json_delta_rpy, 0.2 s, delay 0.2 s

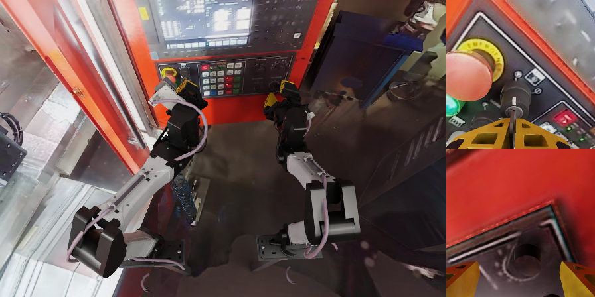R 447 -206 1308, 100 4 1, -1 44 -90, 61. L 403 83 1399, 100 6 -2, 5 -73 68, 2. Camera -119 5 2000, 46 -3 -89, -5 -100 1

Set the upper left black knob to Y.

{"right": {"position": {"x": -2.7, "y": 19.1, "z": 20.8}, "rotation": {"roll": -5.4, "pitch": 0.6, "yaw": 0.0}, "grip": 0.66}, "left": {"grip": 0.00}}
